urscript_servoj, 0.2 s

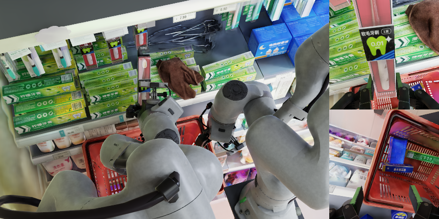R joints 113 -47 -135 -157 -113 153 -115, 273 -213 -76, 2 11 -99, -35 93 9, 84. L joints -122 41 55 -158 -43 201 -21, 386 -6 91, 74 1 -67, -16 -97 -19, 40. Camera -268 113 1250, 47 -14 -87, -28 -96 0
servoj([1.9757, -0.8134, -2.3578, -2.7358, -1.9756, 2.6715, -2.0098]) # right
rq_move(11) # right
servoj([-2.1362, 0.7117, 0.9532, -2.7658, -0.7537, 3.5017, -0.3650]) # left
rq_move(139) # left

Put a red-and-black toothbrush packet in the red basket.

servoj([-2.0663, 0.7248, 0.8656, -2.8430, -0.6723, 3.5262, -0.3331]) # left
rq_move(255) # left
